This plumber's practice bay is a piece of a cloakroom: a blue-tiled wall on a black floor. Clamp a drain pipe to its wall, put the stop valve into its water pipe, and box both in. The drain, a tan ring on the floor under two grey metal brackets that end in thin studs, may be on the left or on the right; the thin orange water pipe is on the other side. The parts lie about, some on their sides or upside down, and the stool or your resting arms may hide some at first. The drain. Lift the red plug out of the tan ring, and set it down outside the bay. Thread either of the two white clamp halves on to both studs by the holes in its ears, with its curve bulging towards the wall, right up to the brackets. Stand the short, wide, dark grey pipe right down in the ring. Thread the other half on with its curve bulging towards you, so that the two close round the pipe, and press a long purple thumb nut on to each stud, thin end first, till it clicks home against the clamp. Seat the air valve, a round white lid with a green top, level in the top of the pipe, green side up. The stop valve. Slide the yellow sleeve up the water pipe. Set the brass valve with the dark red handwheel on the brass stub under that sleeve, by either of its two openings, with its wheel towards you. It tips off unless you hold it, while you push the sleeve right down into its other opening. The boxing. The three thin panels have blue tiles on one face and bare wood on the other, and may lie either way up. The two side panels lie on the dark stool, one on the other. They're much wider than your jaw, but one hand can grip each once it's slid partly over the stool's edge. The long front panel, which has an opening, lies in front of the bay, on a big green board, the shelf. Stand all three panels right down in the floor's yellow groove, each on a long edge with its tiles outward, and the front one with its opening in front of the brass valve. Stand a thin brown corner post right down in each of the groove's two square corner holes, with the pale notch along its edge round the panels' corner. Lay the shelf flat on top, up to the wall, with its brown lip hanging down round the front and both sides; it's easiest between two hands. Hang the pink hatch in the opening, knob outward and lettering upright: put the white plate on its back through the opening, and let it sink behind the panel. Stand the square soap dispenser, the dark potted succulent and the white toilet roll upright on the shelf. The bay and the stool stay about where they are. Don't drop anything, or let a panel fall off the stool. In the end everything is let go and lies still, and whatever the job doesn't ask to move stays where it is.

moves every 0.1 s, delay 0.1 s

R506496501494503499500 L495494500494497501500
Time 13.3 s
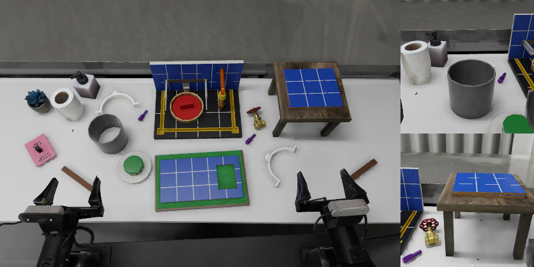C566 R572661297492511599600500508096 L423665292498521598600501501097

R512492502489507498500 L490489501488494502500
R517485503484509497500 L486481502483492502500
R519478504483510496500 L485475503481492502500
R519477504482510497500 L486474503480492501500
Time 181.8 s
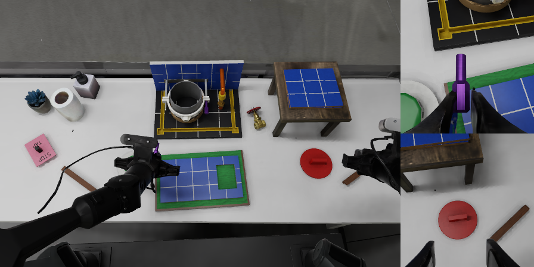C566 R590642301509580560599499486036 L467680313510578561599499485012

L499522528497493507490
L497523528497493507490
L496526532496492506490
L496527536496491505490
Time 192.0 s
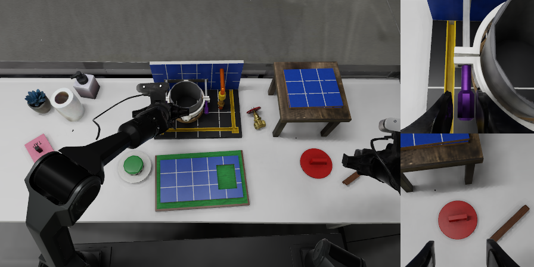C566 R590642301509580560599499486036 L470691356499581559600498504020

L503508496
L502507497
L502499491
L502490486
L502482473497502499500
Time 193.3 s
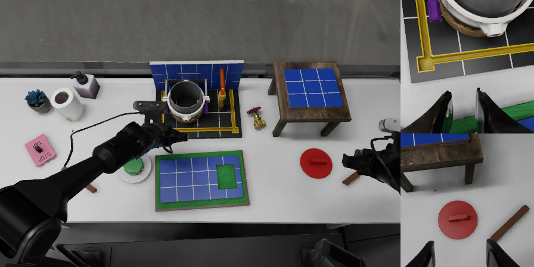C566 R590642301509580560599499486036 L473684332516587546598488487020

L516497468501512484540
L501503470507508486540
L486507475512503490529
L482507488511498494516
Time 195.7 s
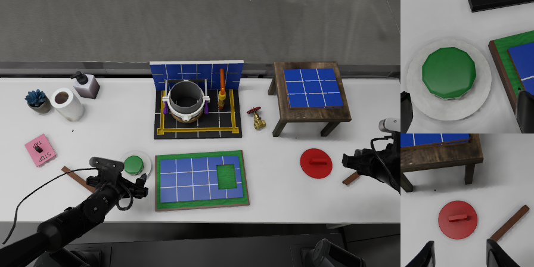C566 R590642301509580560599499486036 L448692304517576563598496479082

L490508501499496503500
L490509501499496503500
L490509500498496504500
L492508500498497503500
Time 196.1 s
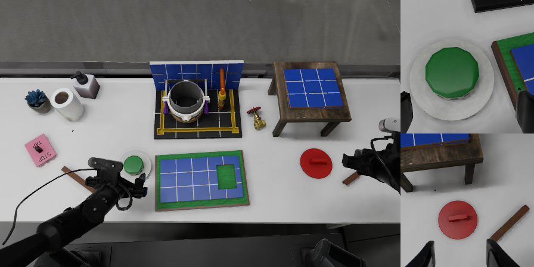C566 R590642301509580560599499486036 L447692304515576563598496481082

L495505500499498503500
L497503500
L498502500
hold
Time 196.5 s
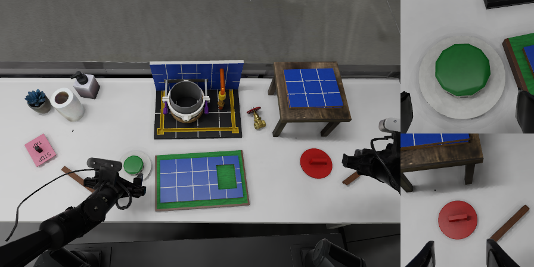C566 R590642301509580560599499486036 L445694304511577563599499484082

hold
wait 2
L504508509
L507515516500500499500
L508513517
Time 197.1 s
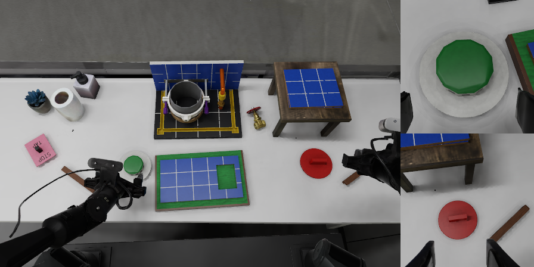C566 R590642301509580560599499486036 L445696304510578561599500484082

L508509519503499498500
L505507520503497498500
L504505519504497497500
L503500516504498497500
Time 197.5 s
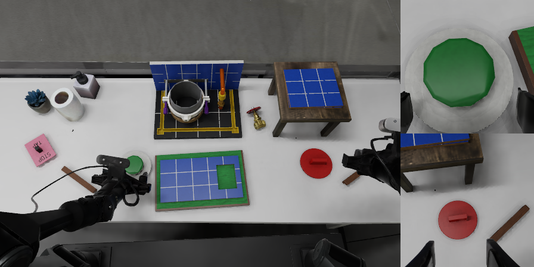C566 R590642301509580560599499486036 L447703308510580560599500484082

L503498515504498497500
L503498514504498498500
L502499514504498498500
L502497513504499498500
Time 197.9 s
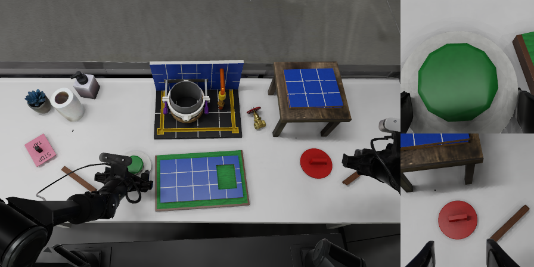C566 R590642301509580560599499486036 L447705310510580560599500484082

L502497514504499498500
L502497514504498498500
L502496513504498498500
L501496509503498498500
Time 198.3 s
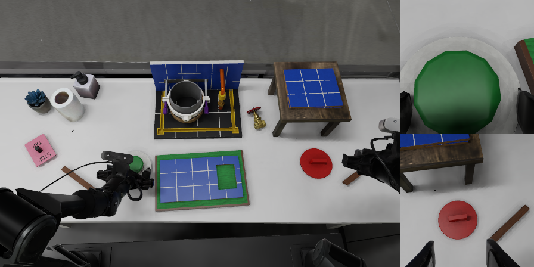C566 R590642301509580560599499486036 L448706313510579561599500484082

L500496507503499498500
L499496506502499499460
L499496505502499499460
L498496504502498499460
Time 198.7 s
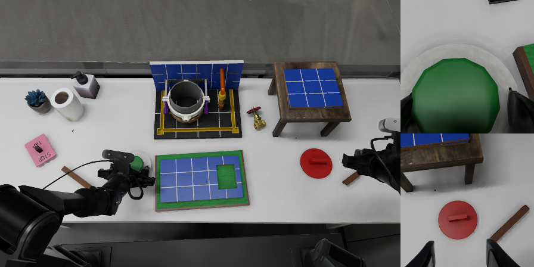C566 R590642301509580560599499486036 L448706314511578562599499484063

L499496503502499499460
L499496503502499499460
L499496503501499499460
L500497502
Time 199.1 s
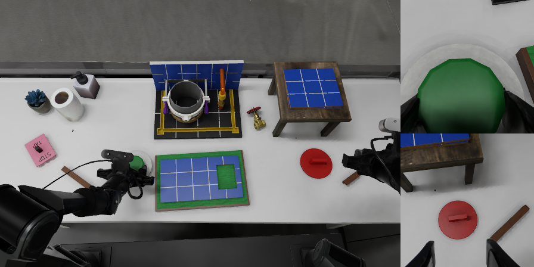C566 R590642301509580560599499486036 L448706314510578562599499484058

L501497502
L502497502
L502497502
L501497501
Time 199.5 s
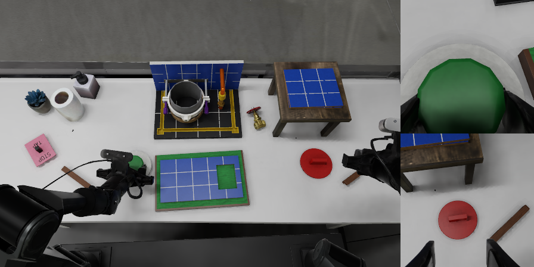C566 R590642301509580560599499486036 L447706314510578562599499485058

L501498501
hold
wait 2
L500490500
L500479500
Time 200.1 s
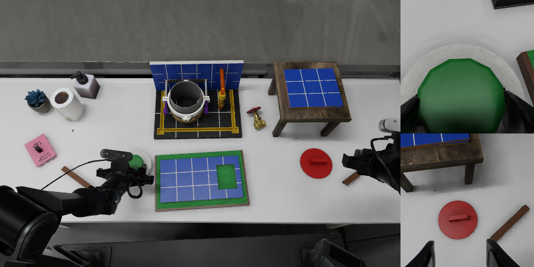C566 R590642301509580560599499486036 L448705314511577562599498485058

L510468509503502498490
L519463518506503495490
L530458525508506492490
L535456527510508490490
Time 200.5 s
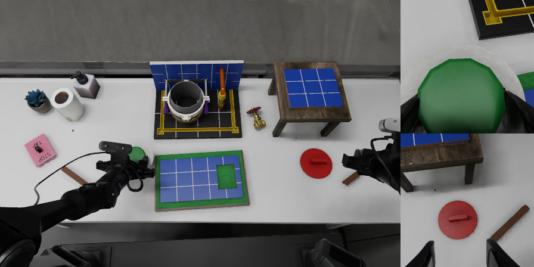C566 R590642301509580560599499486036 L452695319515574566598495483058

L534458525510509491490
L532460522509508493490
L527465520507507495490
L525469518506506496490
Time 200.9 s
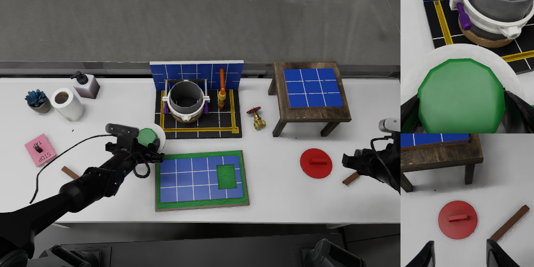C566 R590642301509580560599499486036 L460683326526566571596488475058

L524475517505506497490
L522479516504506499490
L519485515503505500490
L517489514502505502490
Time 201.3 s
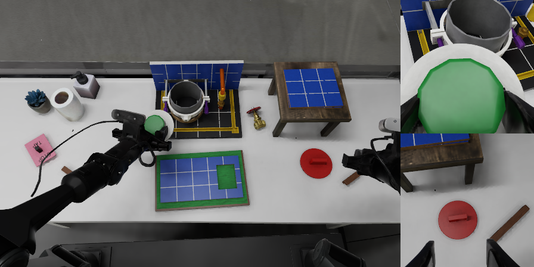C566 R590642301509580560599499486036 L467675332532561572594486470058

L515492514502504502490
L515492514502504502490
L514492513502504503490
L514492511502504503490
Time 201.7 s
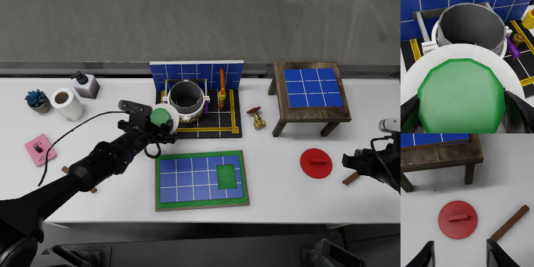C566 R590642301509580560599499486036 L471673337533563570594488467058

L514492510502505503490
L514492510502504502490
L513493510501504502490
L513494509501504502490
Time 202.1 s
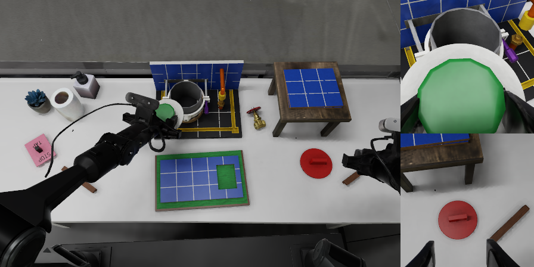C566 R590642301509580560599499486036 L474673341534565569593491463058

L514493509502504502490
L515490511503504501490
L515489511503504501490
L515488511503505502490
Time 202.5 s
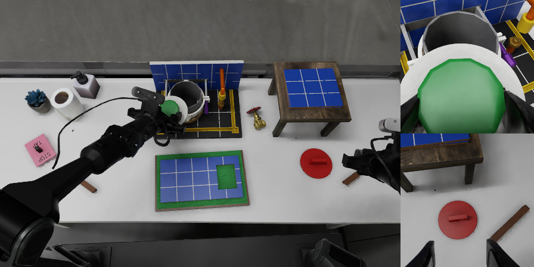C566 R590642301509580560599499486036 L476673343534566567592492462058

L514489510503505502490
L515489510503505502490
L515489509503505502490
L516489509502505501490
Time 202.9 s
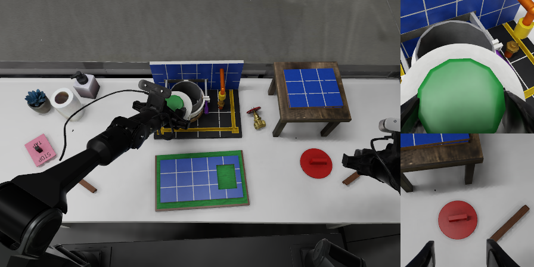C566 R590642301509580560599499486036 L480673347534567565591495458058

L516488509503505501490
L516488509503505501490
L515487510503504501490
L513487511503503501490
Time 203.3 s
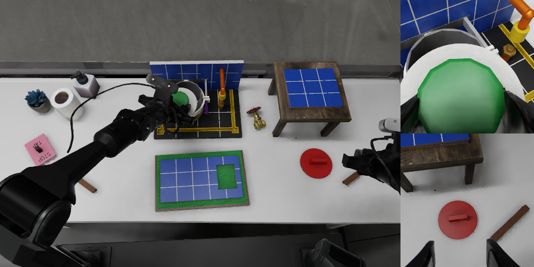C566 R590642301509580560599499486036 L483673350535569564589497454058

L511487511503503502490
L509486512503502502490
L507486512504501502490
L506485513504500502490
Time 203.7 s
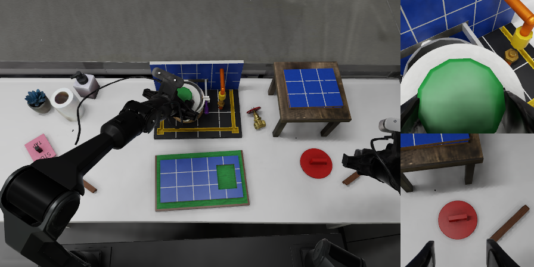C566 R590642301509580560599499486036 L485673355534571562588500452058

L504486513505500502490
L503487513505499502490
L503489512504500500490
L504491511504500499490
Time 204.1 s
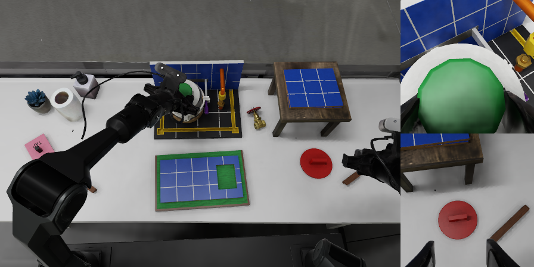C566 R590642301509580560599499486036 L485674359529571564588505453058

L504491510504501498490
L504490509504501498490
L503487510505501497490
L503484511505501497490
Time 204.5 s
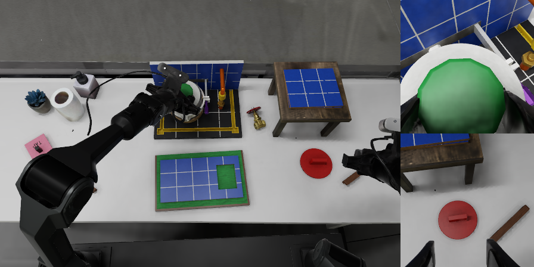C566 R590642301509580560599499486036 L485678361529573562588506453058

L504484511505500497490
L504484511506500497490
L503483508505500497490
L503481507505500497490
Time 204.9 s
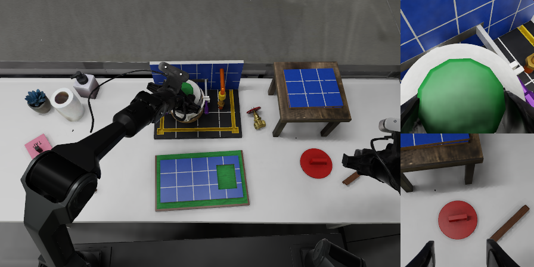C566 R590642301509580560599499486036 L485679363529573562588505453058

L502482506505501497490
L502482505505501498490
L502482504505501498490
L501482504505500498490
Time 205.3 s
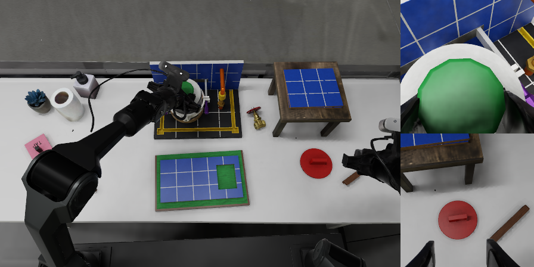C566 R590642301509580560599499486036 L486679363529572563588505453058

L501483504505500498490
L501484503504500497490
L501487502503500498490
L501492501
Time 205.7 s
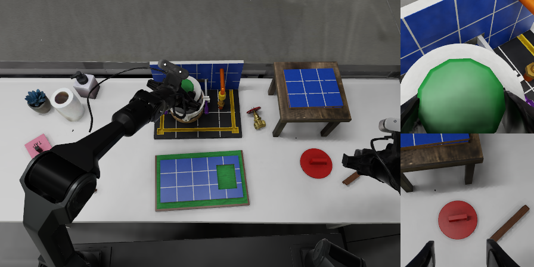C566 R590642301509580560599499486036 L486676364530570565588506453058

L501497500
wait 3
L501502501
L501505502501500500490
L501507502
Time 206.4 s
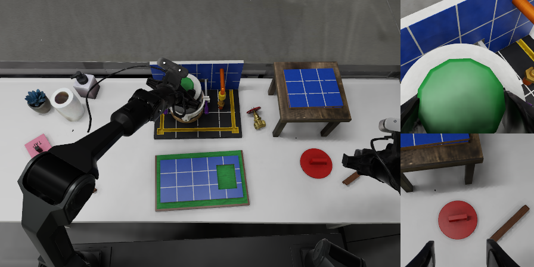C566 R590642301509580560599499486036 L486675365531569566588506453058

L501510503501500500490
L501512501
L500512499
L499511498
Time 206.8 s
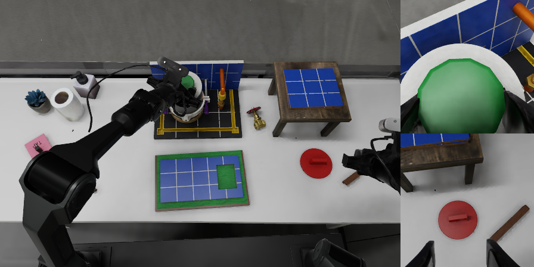C566 R590642301509580560599499486036 L486675366531567568588506453058

L499510498
L500513498
L500516498
L500514498
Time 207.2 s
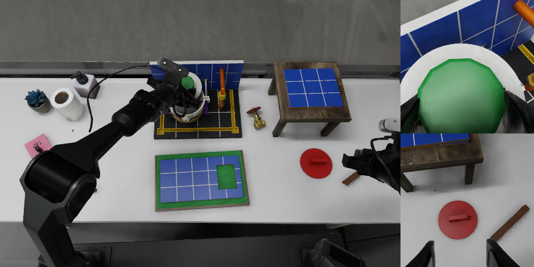C566 R590642301509580560599499486036 L486676366531567567588506453058

L500512496
L501510494
L502510493
L503508492498501500490
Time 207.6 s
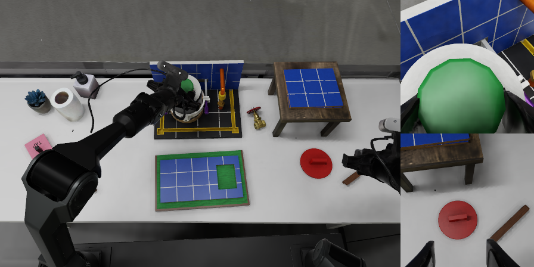C566 R590642301509580560599499486036 L485678365530568567588506454058

L503506491
L501504493497501500490
L500504495496500500490
L500505496495500501490
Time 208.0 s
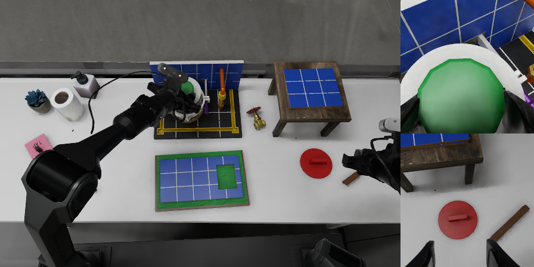C566 R590642301509580560599499486036 L486679364531568567588506453058

L499505497494500501490
L499506497493500501490
L499507497494500501490
L498508498494500501490
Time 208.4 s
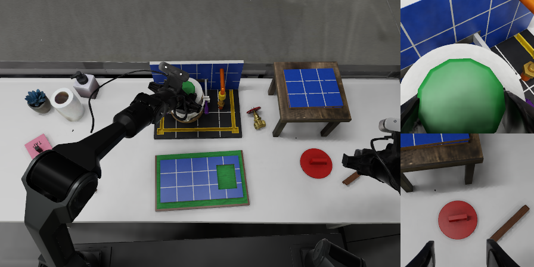C566 R590642301509580560599499486036 L487679364532570564588504452058

L497509499493499501490
L498510500493499501490
L498512501493500501490
L498513501494500501490
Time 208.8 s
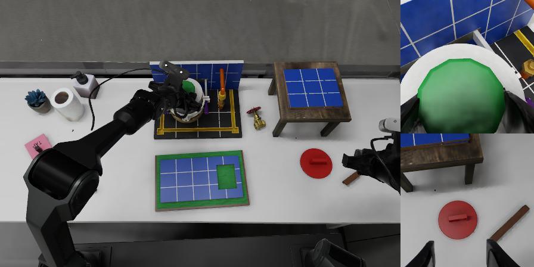C566 R590642301509580560599499486036 L487679364531572561588502452058

L498513500494500501490
L498511499495500501490
L498509498495500501490
L499507497496500501490
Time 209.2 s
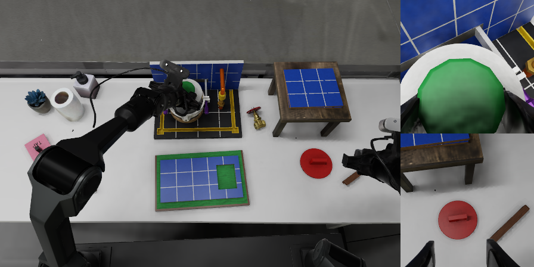C566 R590642301509580560599499486036 L486682365531574559588501452058

L499506497497500500490
L498506497
L499506497
L499506497
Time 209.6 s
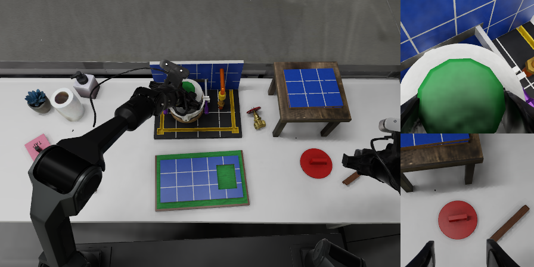C566 R590642301509580560599499486036 L486682365532575558588500452058

L499504497
L499504498
L499504498
L499504498
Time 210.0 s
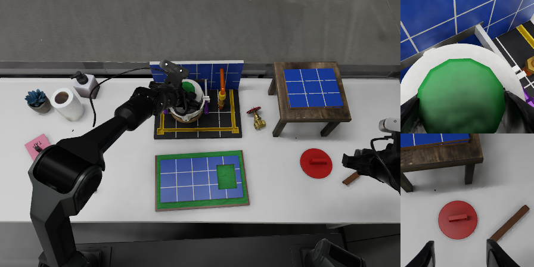C566 R590642301509580560599499486036 L486682365532575558588500452058

L499504498
L499503498
L499503498
L499503498
L499503498
L499503498
L499503499
L499503499
L500503499
L500503499
L500502499
L500502499
L500502499
L500502499
R500499508499494497493 L500502499499500501514
R500497515497489494493 L500502499499500501512
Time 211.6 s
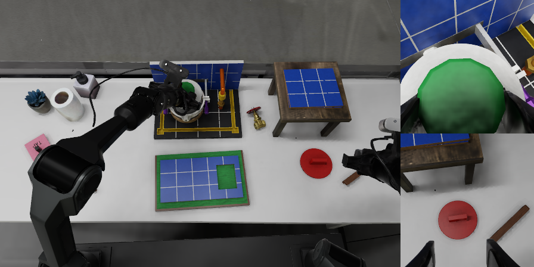C566 R590642301509580560599499486036 L486682365532575558588499453058

R500496523495483490500 L500501499500500501509
R501496528494481488500
R500496531495480486500 L497492495
R499497532495479486500 L493485489
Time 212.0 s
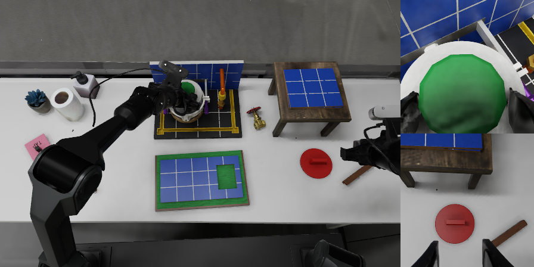C566 R589641308506582556599490504030 L486683364531576557588499453069

R498497530496480487500 L486475483
R497498528497482488500 L481465483501499499500
R497498522498485490500 L482461488503498498500
R496497520499486490500 L477460491504496498500
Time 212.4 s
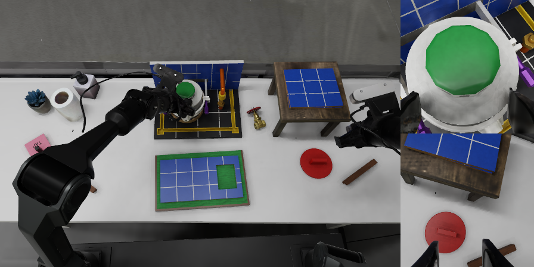C566 R587642319503586552594481526030 L481679357529579554588500453069

R495497520499486490500 L473462491504496498500
R495497521498485489500 L469464490503495498500
R494498522499485489500 L468465489503495498500
R492498521499485489500 L468467486503495498500
